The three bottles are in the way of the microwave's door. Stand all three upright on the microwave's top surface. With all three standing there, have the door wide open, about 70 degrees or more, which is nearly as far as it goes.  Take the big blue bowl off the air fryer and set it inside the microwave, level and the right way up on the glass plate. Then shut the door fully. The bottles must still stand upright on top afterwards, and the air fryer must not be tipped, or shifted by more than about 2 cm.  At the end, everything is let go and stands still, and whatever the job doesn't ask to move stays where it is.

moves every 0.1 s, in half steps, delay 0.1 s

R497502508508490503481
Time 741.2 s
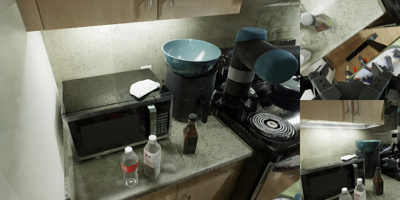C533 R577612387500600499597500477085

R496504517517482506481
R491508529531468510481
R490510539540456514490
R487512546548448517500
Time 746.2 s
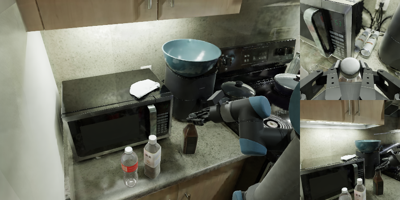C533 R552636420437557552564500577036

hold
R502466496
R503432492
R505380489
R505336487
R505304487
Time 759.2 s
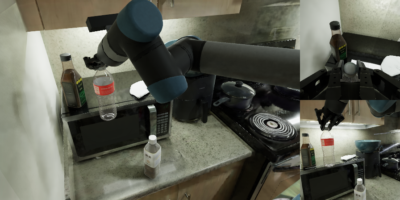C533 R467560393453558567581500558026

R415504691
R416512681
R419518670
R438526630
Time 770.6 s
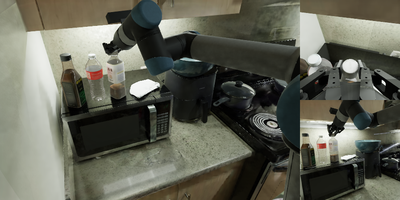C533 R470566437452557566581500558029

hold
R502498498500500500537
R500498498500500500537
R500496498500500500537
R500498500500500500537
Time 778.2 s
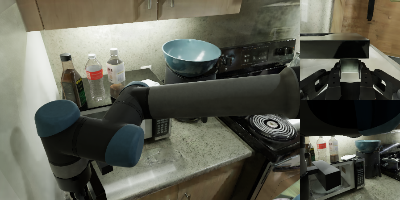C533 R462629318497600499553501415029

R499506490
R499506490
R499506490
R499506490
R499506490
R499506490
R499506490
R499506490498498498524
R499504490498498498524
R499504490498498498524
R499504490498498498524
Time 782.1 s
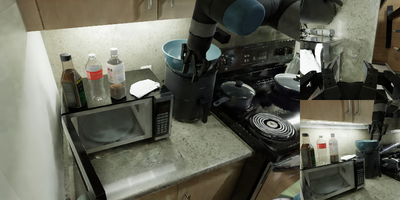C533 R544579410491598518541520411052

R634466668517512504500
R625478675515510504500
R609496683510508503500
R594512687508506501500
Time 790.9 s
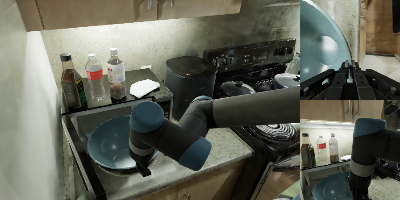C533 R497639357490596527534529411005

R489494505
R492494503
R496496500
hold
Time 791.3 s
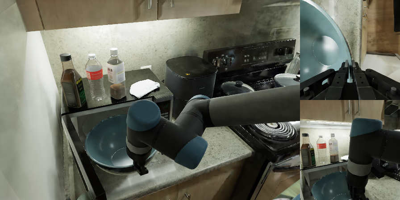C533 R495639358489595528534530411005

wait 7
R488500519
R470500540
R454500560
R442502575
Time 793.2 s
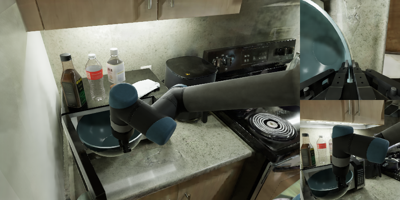C533 R480639381489595528534530411005

R455508614
R455508616
R460514605
R465518597
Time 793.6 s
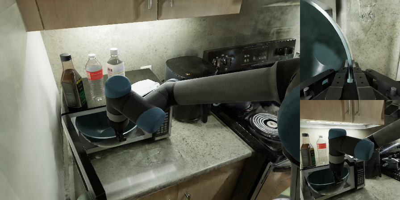C533 R474639394489595528534530411005

R474526571
R482532550
R488528532
R492520519
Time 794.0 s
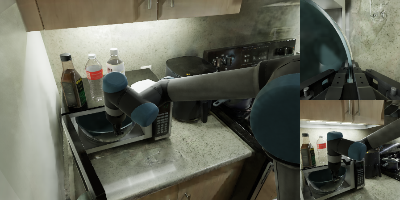C533 R471642403489595528534530411005

R495512511498502500527
R497506506498502500527
R497504506500502500527
R496502504500500500527
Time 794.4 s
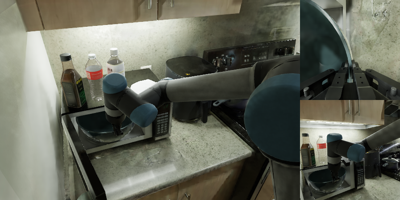C533 R471643404489595528534530411012

R489502509511500505514
R481498512523500507500
R476498521542500513500
R475498525554500518500
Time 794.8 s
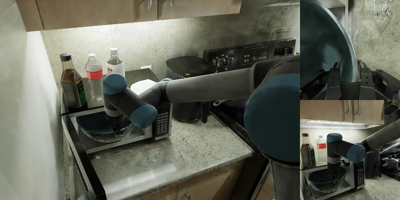C533 R469643405487594532533534412032

R477498531565500523500
R480498535571500526500
R482498538573500526500
R484500540576500528500
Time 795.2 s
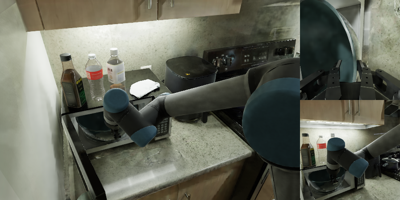C533 R466642409479581554529558424032

R487500542574500528500
R487502542571500526500
R488504538561502523500
R490504535550502518500
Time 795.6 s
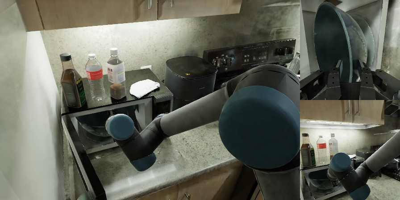C533 R464641415471558576520582446032

R492506533538502514500
R490506531527500509500
R493506525519500506500
R494506517510500503500
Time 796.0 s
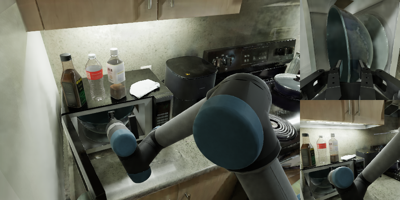C533 R463641419468541585514591461032

R497506510506500501500
R499506506
R498506504
R500504504
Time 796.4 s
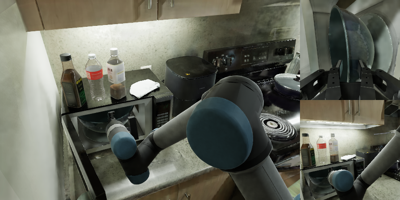C533 R462641420467538587513593465032

R500504504
hold
hold
hold
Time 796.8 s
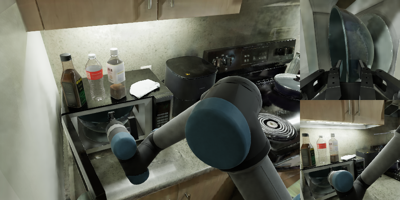C533 R462642421467537587513593465032

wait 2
R510494467494500499500
R523488437489500495500
R535474397479500492500
R545460368471500489500
R545444362462500486500
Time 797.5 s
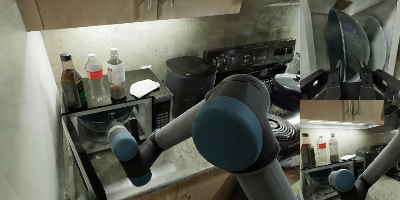C533 R464641415468542585515591461032

R543434364456500483500
R538424373452500481500
R533420382447500480500
R529414388445500480500
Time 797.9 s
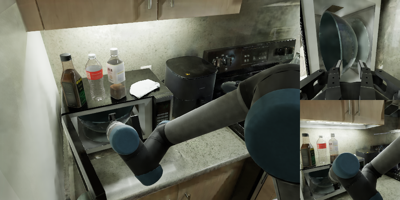C533 R469634400472558576521582446032

R528412392445500480500
R526406392443500480500
R528402390441500479500
R523398383439498479500
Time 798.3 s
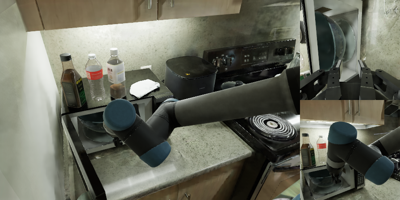C533 R471625388478576561527565429032

R518394375437498479500
R502398361435494479500
R487402351435492479500
R459418336438484483500
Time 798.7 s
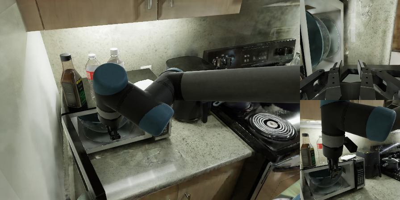C533 R473613374485591539533541415032

R436430326440480487500
R409452323445474492500
R391468321451472496500
R391492335458472499500
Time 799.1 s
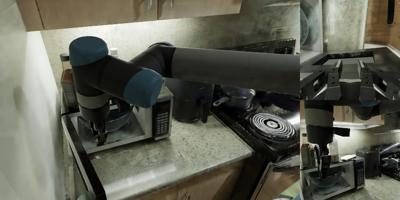C533 R466605354489598514542517411032

R394510349464472500500
R418544385472478501500
R442572416480484500500
R468590449488490499500
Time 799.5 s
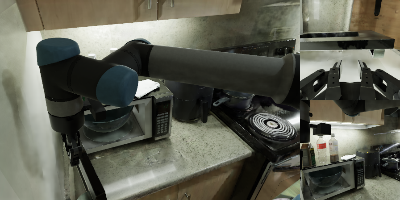C533 R453606337488599497551503414032

R487600473494494501500
R507588491
R521574504
R536550514502500500500
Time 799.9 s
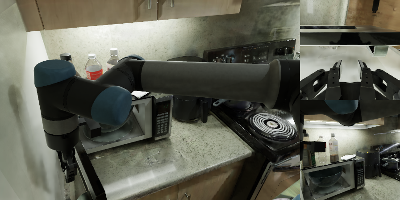C533 R451617333488599493554500416032

R545528523504502502500
R556512532508502503500
R565504537510504503500
R583500555519506506500
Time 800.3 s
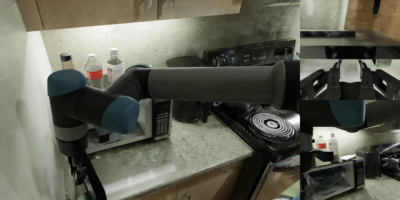C533 R455622335488599494554502416032

R599500569525508509500
R613500588533512510500
R620502603540512512500
R622504619542514513500
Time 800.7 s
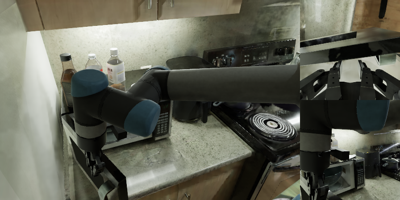C533 R466622343485599504551511415032

R619506629544514513500
R610508638544514515500
R601508645544516515500
R590510653544516513500
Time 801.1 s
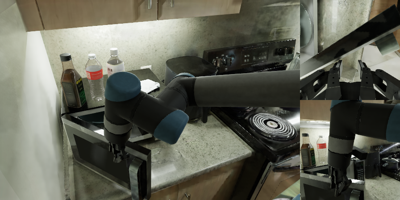C533 R479623359481596522545529415032

R579512660544516513500
R565514664544514513500
R556514669542514513500
R541516666540514512500
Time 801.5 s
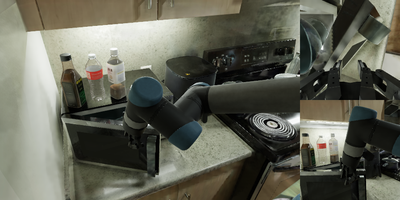C533 R489625378477589540537546420032

R531518664538514512500
R519518647533512510500
R509518630529510509500
R504516606525508507500
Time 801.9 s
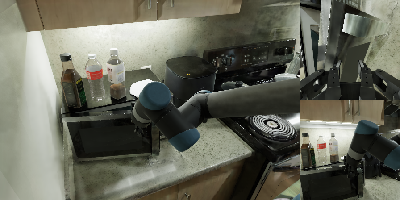C533 R492626398475580555530560426032

R500514587519506504500
R498512567514504502500
R496510555512504503500
R493506545510504503500
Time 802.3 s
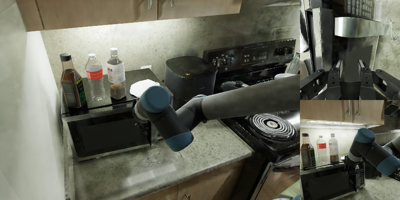C533 R492628409475574563527567431032

R493504541508502503500
R493502529506502501500
R496502519
R497500510
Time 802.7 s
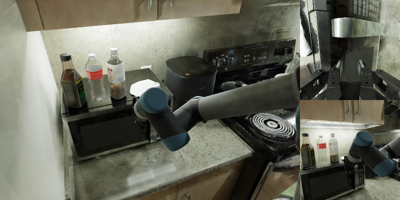C533 R491629414475571565526570433032

R499500506
hold
hold
hold
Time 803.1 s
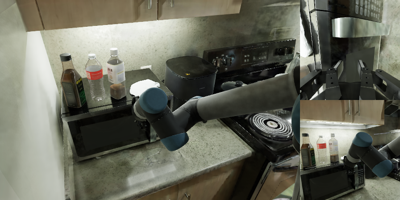C533 R491629415476571566525570434032

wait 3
R511492475
R520486449
R541466417500500500540
R556446389500500500540
R569428379500500500540
R576416375498500500540
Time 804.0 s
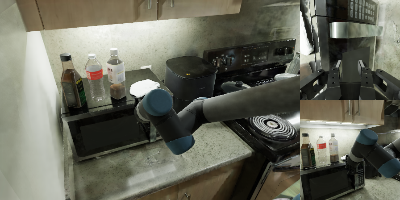C533 R495626407476571566525571434040

R570422391498500500537
R560432409498500500522
R543454435500498500513
R527472457500498500512
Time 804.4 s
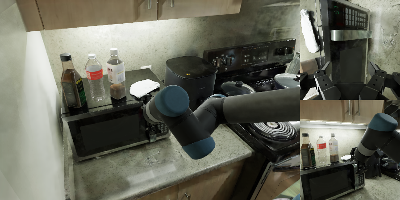C533 R503616395476571566525570434079

R515486474
R508494483
R505498489
R503500492
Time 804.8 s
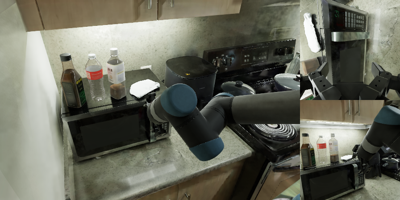C533 R506613392476571566525571434085

R501502494
R499502494
hold
hold
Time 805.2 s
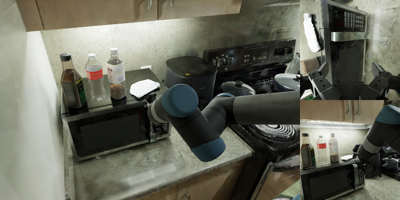C533 R506613391475571566526571434085

hold
hold
hold
hold
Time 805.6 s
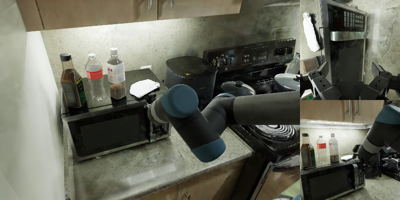C533 R506613390475571566526570434085

hold
hold
hold
hold
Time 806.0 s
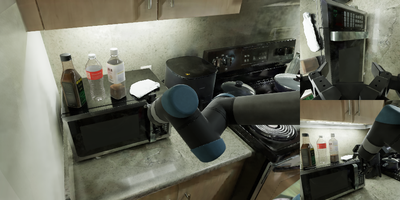C533 R506613390475571566526570434085

hold
hold
hold
hold
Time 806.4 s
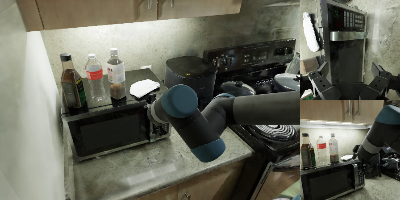C533 R506614390475571566526570434085

done
